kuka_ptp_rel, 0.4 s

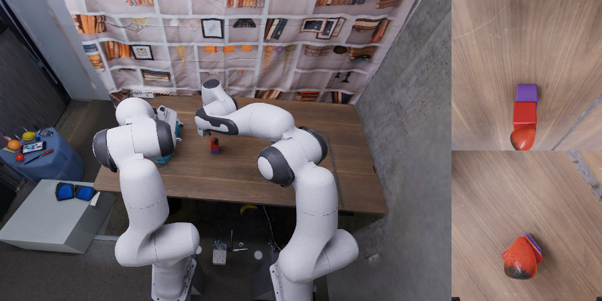R joints 23 35 13 -88 -11 122 29, 590 126 203, 1 -3 -100, 82 -57 3, 78. L joints 13 28 6 -110 -56 108 2, 581 302 168, 6 -78 -62, 100 8 0, 77. Camera -170 44 1137, 56 2 -83, 6 -100 2

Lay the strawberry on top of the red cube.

R: PTP_REL {A1 0.08, A2 -0.07, A3 -0.11, A4 0.02, A5 0.07, A6 0.02, A7 0.03}
R: GRIP(77.8)
L: GRIP(77.7)
